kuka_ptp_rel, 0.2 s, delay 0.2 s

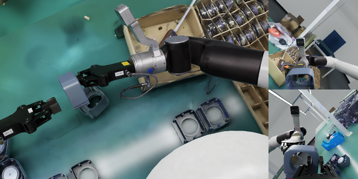R joints 50 39 -76 -84 104 9 43, 425 67 241, 12 98 18, 66 6 -75, 20. L joints -97 73 117 -98 -106 23 -60, 374 134 301, 6 -99 -11, -67 -12 73, 25. Camera 123 66 1074, 26 -12 -96, -43 -90 0

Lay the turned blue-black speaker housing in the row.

R: PTP_REL {A1 -1.19, A2 -0.23, A3 1.94, A4 -0.06, A5 -1.07, A6 1.01, A7 -0.35}
R: GRIP(0.0)
L: PTP_REL {A1 0.01, A2 -0.13, A3 -0.02, A4 0.09, A5 0.06, A6 0.05, A7 0.21}
L: GRIP(25.1)
